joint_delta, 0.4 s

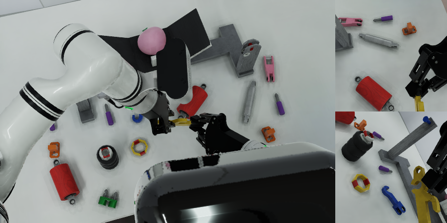R joints -27 109 -139 -101 -177 -4 128, 291 -59 105, 74 49 -47, 63 -26 73, 13. L joints -52 -108 112 86 122 88 -137, 301 -2 144, 0 -34 -94, -98 18 -6, 17. Camera 16 71 922, 36 -9 -93, -24 -97 0

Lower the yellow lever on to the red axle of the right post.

R557438521459539461535487 L572569478547461517560500
